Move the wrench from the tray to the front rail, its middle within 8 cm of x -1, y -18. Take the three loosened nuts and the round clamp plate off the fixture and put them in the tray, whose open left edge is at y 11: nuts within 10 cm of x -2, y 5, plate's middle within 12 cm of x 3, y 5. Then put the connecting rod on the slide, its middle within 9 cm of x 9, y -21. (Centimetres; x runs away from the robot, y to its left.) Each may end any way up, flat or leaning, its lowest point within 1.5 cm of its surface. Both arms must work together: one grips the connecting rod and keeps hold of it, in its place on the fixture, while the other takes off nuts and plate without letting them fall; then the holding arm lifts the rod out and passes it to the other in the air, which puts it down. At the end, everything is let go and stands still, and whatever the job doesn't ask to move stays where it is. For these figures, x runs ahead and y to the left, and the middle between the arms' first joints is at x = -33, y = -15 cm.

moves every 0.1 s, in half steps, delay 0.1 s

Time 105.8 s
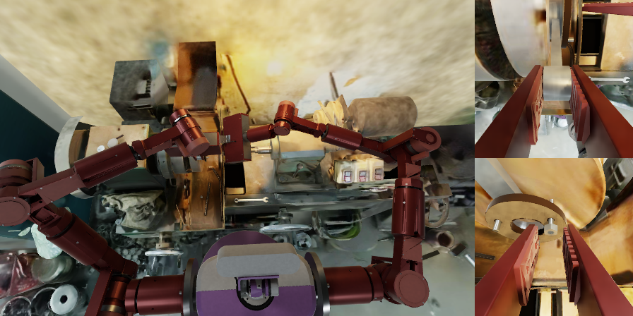C568 R477727357423562512495474597017e625688332 L469714338500600509600500505016e396623280

Re490562506
R502502504
R504502506
R504500504
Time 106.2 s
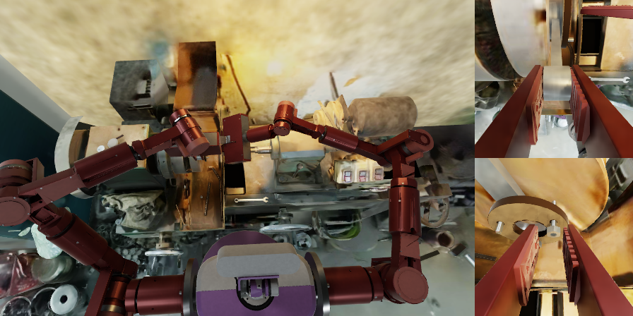C568 R477728356423562512494475597017e624695333 L469714338500600509600500505016e396623280

hold
hold
hold
hold
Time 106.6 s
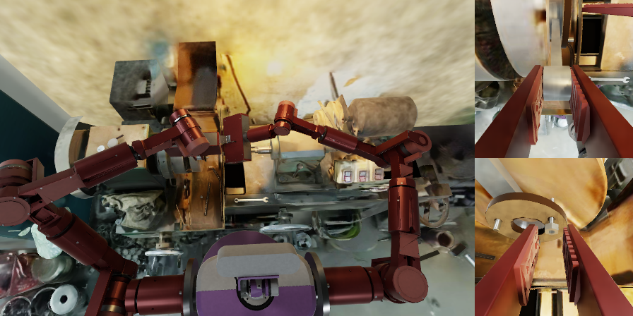C568 R477728357423562512495475597017e624697333 L469714338500600509600500505016e396623280

hold
R494506502
R488510502
R488510500
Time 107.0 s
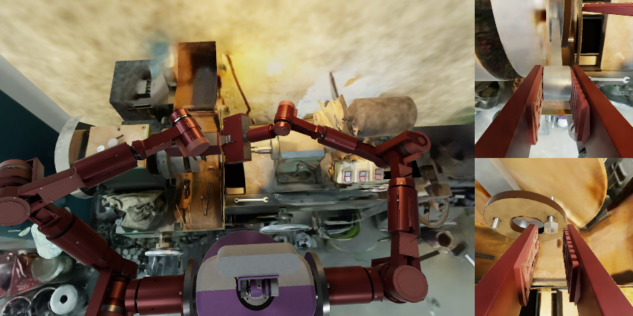C568 R477728357423562512495475597017e624698333 L469714338500600509600500505016e396623280

R490508500
R494504500
hold
hold
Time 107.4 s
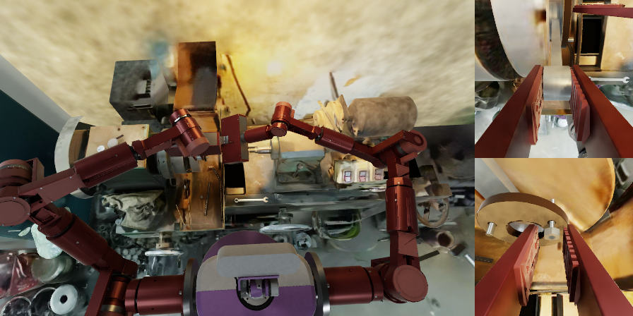C568 R475729357423562512495475597017e622698333 L469714338500600509600500505016e396623280

hold
R498502502
R496504502
R496504500
hold
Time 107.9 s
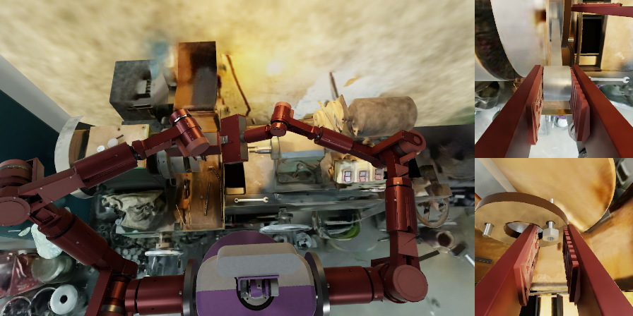C568 R474730357423562512495475597017e622699333 L469714338500600509600500505016e396623280

R498500500500500500483
R498500500500500500483
R500500502500500500491
R500500500500500500491
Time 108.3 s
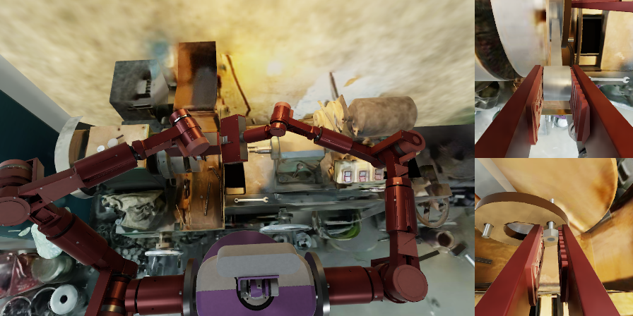C568 R474730357423562512495475597009e622699333 L469714338500600509600500505016e396623280

R500500500500500500491
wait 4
R500500502506500500491
R502500504512500500491
R504500504514500502491
R504500506514500502491
R502500506514500500491
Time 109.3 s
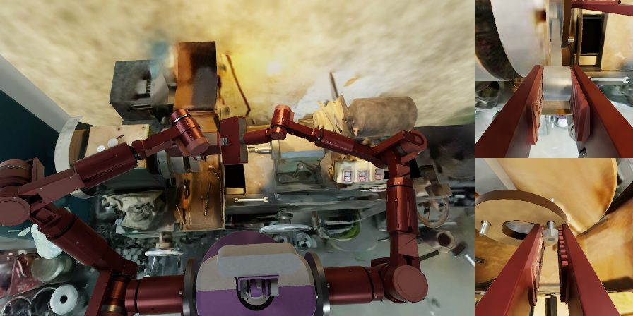C568 R474730357422561517495468594009e623698333 L469714338500600509600500505016e396623280

R502500504518500499491
R504498506524500501491
R504498506524500501491
R502500506528500501491
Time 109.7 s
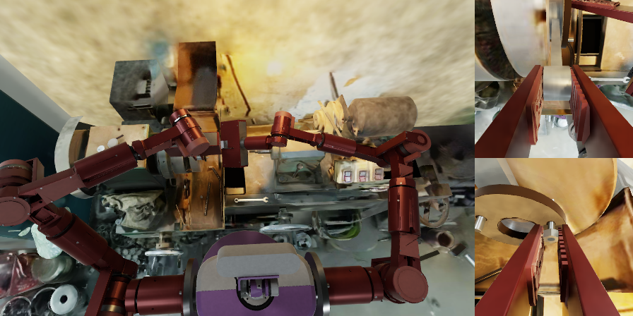C568 R474730358422557525495455589009e624696333 L469714338500600509600500505016e396623280

R500498506534500501491
R502498506534500501491
R502498506534498501491
R500500504520500501491
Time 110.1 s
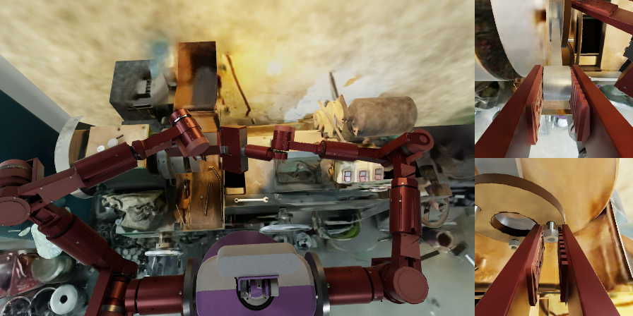C568 R474730358421549537496435576009e626694332 L469714338500600509600500505016e396623280

R502500502506500500491
hold
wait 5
R502500502484500499491
R502500498468500497491
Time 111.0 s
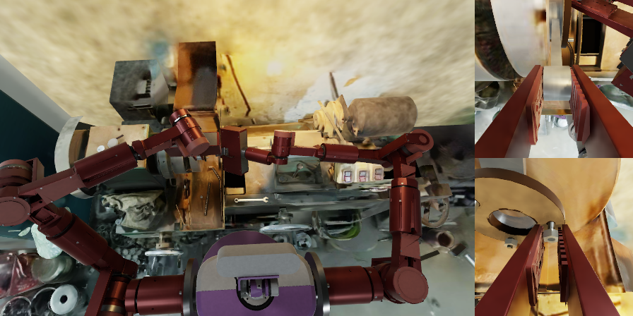C568 R474730358420547538495432573009e626695332 L469714338500600509600500505016e396623280

R502502498462502497491
R502502498460502497491
R502502496460502499491
R502502496460502499491
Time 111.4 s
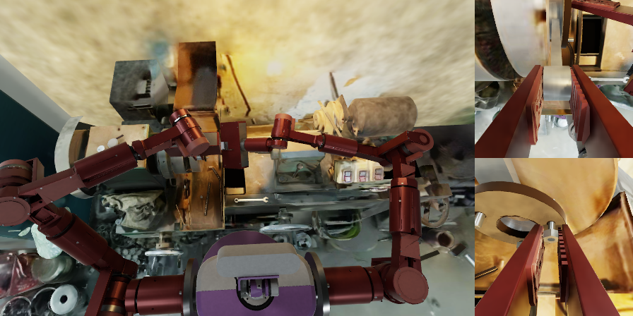C568 R474730358422557524494454589009e625694332 L469714338500600509600500505016e396623280

R502502498460500497491
R502500498460500497491
R502502496462500497491
R502502496462500497491
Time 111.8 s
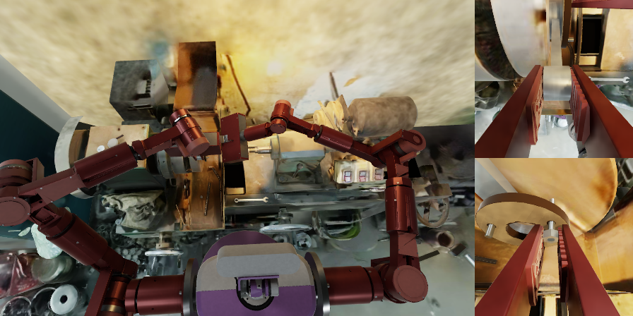C568 R474730357423563506494482598009e621698333 L469714338500600509600500505016e396623280

R502500496462500499491
R498498496462500499491
R500500498462500497491
R500500500462500497491
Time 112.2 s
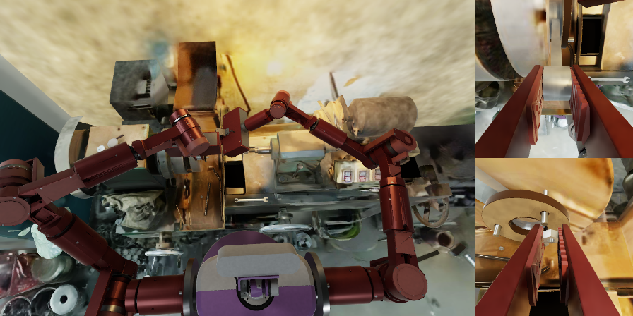C568 R476731358425565489495511599009e617702334 L469714338500600509600500505016e396623280

R500500502494500500491
R500500504528500503491
R502500506538500503491
R502500506538502501491
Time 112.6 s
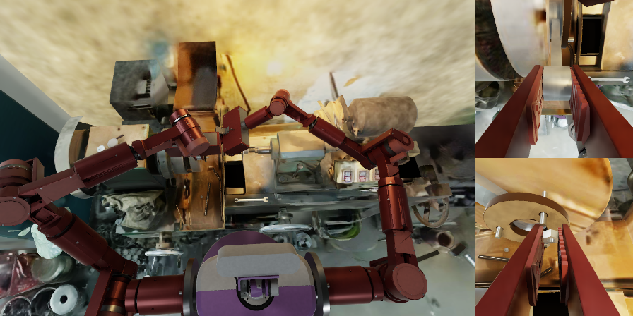C568 R476731358424564490495510599009e616702334 L469714338500600509600500505016e396623280

R502498504538500501491
R502500502540498503491
R502500506538500503491
R500498502538500503491
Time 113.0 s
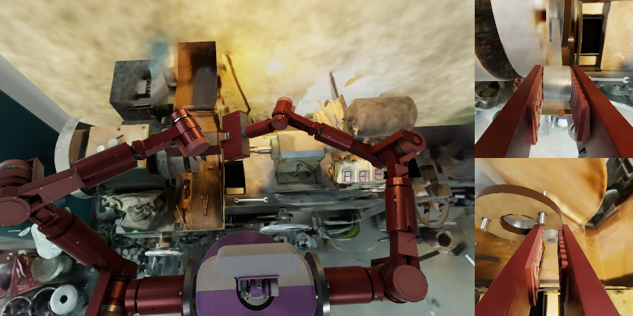C568 R476730359423563509494480598009e622698333 L469714338500600509600500505016e396623280

R500498504540500503491
R502498506538500501491
R502500506538500501491
R500498504538500503491
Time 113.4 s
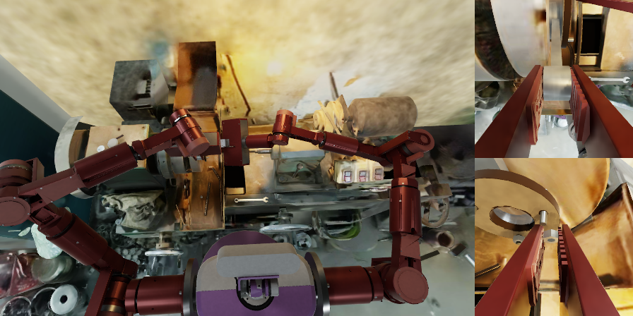C568 R476730359422557526495453588009e626694332 L469714338500600509600500505016e396623280

R502500504540500503491
R500498502538500501491
R500498500522500499491
hold
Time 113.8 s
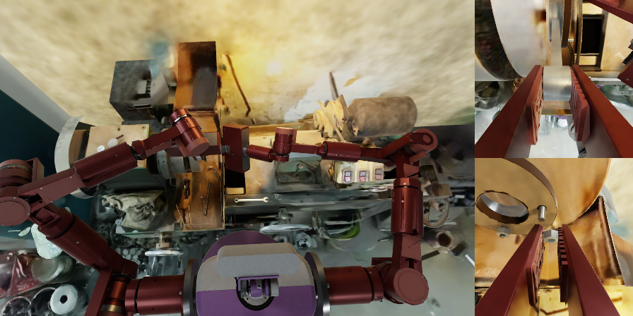C568 R476730360421547540496431572009e627692332 L469714338500600509600500505016e396623280

hold
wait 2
R503504482492500498491
R505510464482502497491
R508516438468504491491
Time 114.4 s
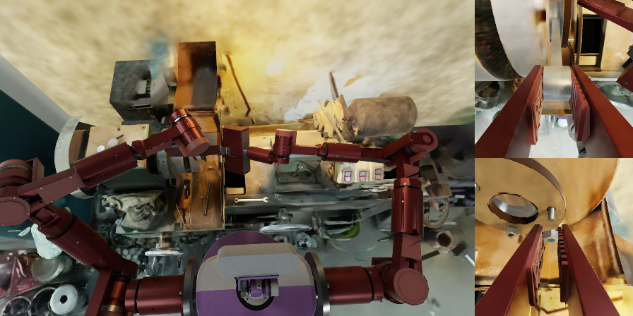C568 R477731358422549539496433574009e627691332 L469714338500600509600500505016e396623280

R513520417458506487491
R509526406454506488491
R507534400452504488491
R489554402455504486491
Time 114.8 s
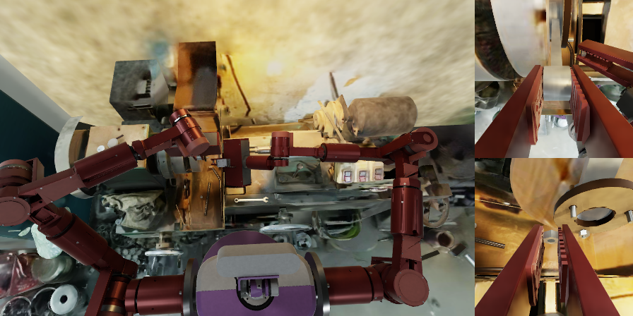C568 R479736340429566524495461592009e623689332 L469714338500600509600500505016e396623280

R473574409459504483491
R455588418469502485491
R448594430475500485491
R448594436478500487491
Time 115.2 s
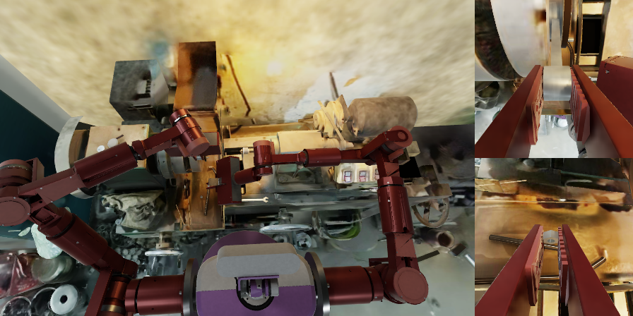C568 R472752321437578506495488599009e610695334 L469714338500600509600500505016e396623280

R452592446480502489491
R465580465488500492491
R476566487
R484550495
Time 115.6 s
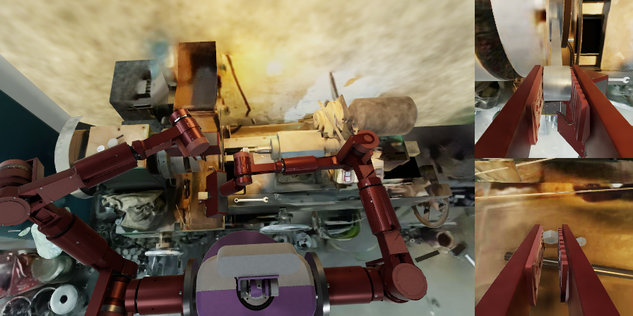C568 R464770312443582497495501600010e596704334 L469714338500600509600500505016e396623280

R490540498
R496520498500500500514
R500504500500500500509
hold
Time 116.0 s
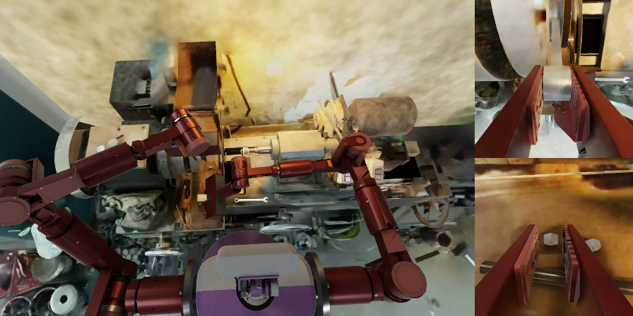C568 R462778311444583497495501600018e594708333 L469714338500600509600500505016e396623280

hold
hold
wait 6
R506476500
R512454500
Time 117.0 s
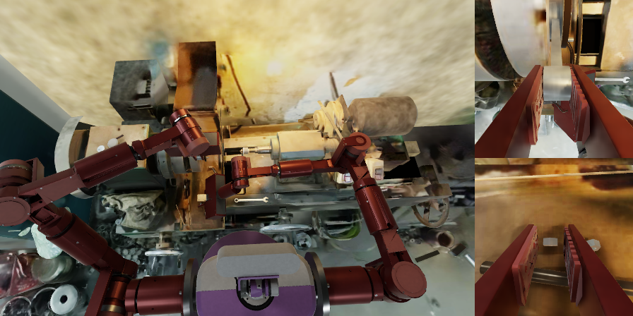C568 R462777311443582497495501600018e595708333 L469714338500600509600500505016e396623280

R529430515504498504500
R543412533510498508500
R554406552516500513500
R562406568519500517500
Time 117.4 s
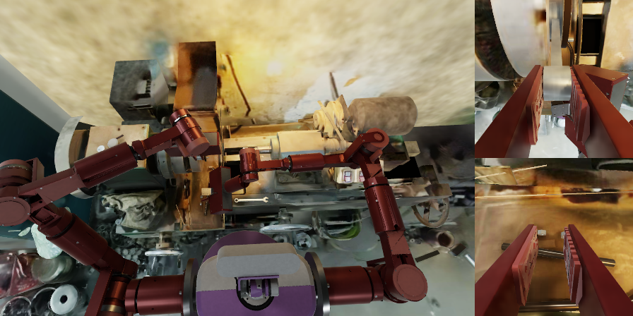C568 R469761316440580500494495600018e604700334 L469714338500600509600500505016e396623280

R561408580521500517500
R557412586521500515500
R542428601516500513500
R526444613514500512500
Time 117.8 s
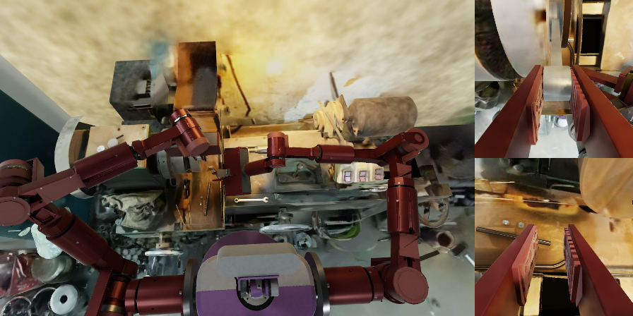C568 R480742333431571510494479598018e623694333 L469714338500600509600500505016e396623280

R513462600510500508500
R505476580506500506500
R490498548
R477516525
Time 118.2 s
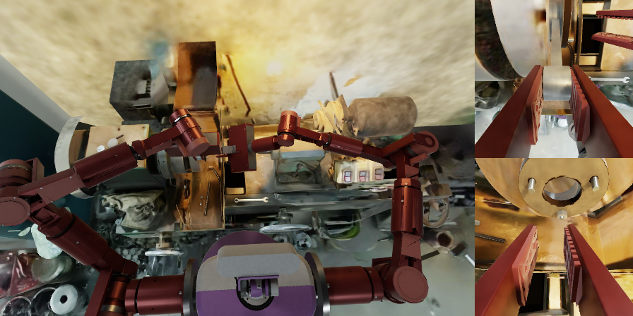C568 R483734352427566515495472596018e628696332 L469714338500600509600500505016e396623280

R476520511
R480518505
R488510500
R496502500
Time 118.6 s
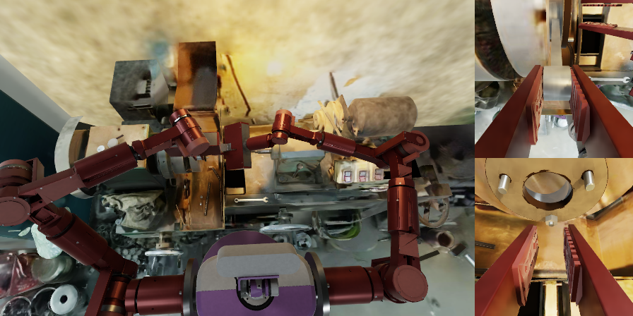C568 R478738354426566515495472596018e625698333 L469714338500600509600500505016e396623280

hold
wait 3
R494508500
R486516502
R484516503
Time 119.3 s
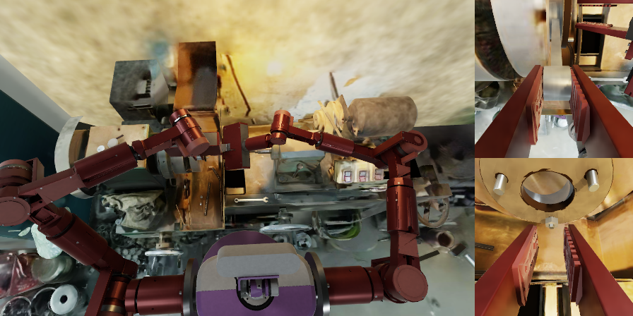C568 R477739355426566515495472596018e623699333 L469714338500600509600500505016e396623280

R484514503
R492508500
hold
hold
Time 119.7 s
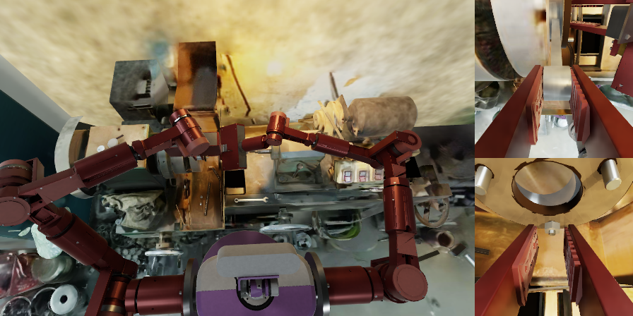C568 R475741355426566515495472596018e621700333 L469714338500600509600500505016e396623280

hold
R496500502
R494502502
R496504502
R498502502
R498502500502500500481
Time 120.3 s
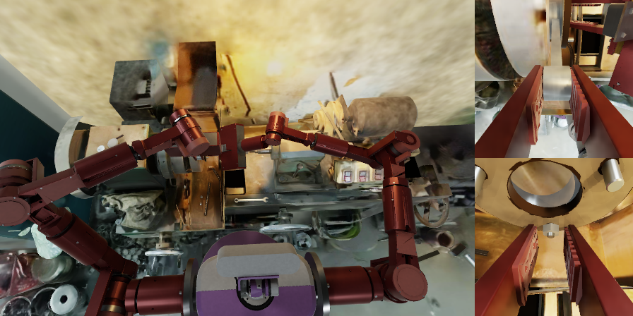C568 R474742355426566515495472596018e620701333 L469714338500600509600500505016e396623280

R498502498502500500481
R500500500500500500491
R500500500500500500491
R500500500500500500491
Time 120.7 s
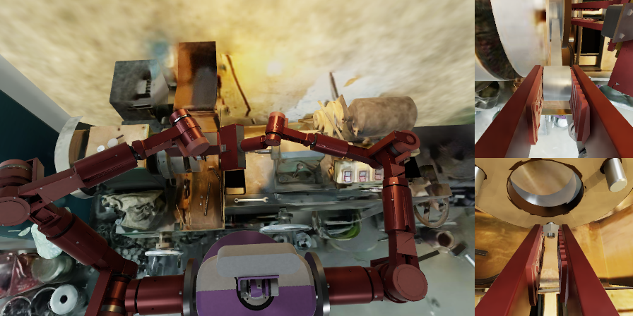C568 R474742355426566515495472596009e620700333 L469714338500600509600500505016e396623280

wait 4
R500500502506500500491
R502500502512500502491
R502498504514500502491
R504498506514500500491
R504500504512498500491
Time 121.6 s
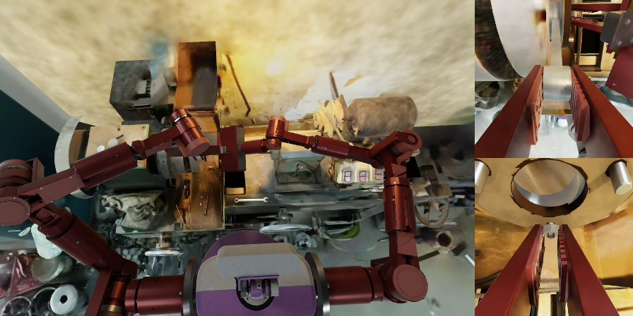C568 R474742355426564520495465593009e621699333 L469714338500600509600500505016e396623280

R502500504516498501491
R502500506522500501491
R504500506522500499491
R504498504528500501491
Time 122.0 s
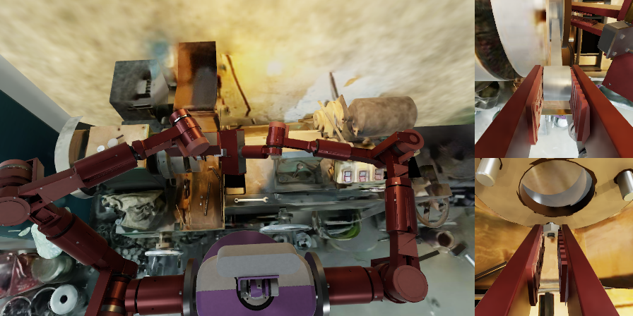C568 R474742356425560528495453588009e622698333 L469714338500600509600500505016e396623280

R502498504532500501491
R500500504532498501491
R502500504532500501491
R502500502520500499491
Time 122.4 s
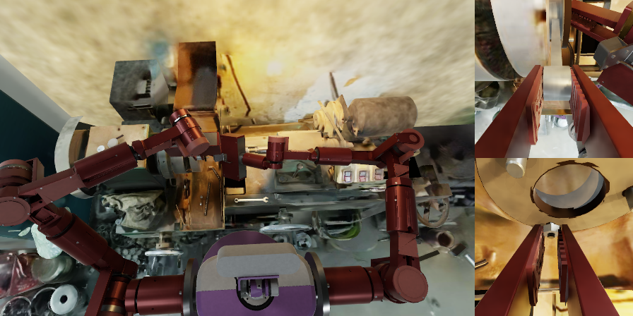C568 R474741356424551540496435575009e623697333 L469714338500600509600500505016e396623280

hold
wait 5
R502500504
R502500500484500499491
R504500498468500497491
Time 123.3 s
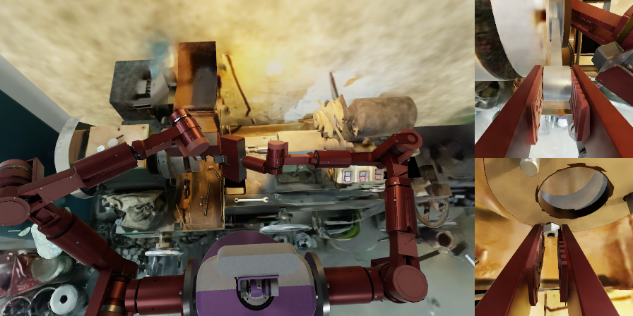C568 R474741356424550542495432573009e623698333 L469714338500600509600500505016e396623280

R502500498462500497491
R502500500462502499491
R504502496460502499491
R504504500460502497491
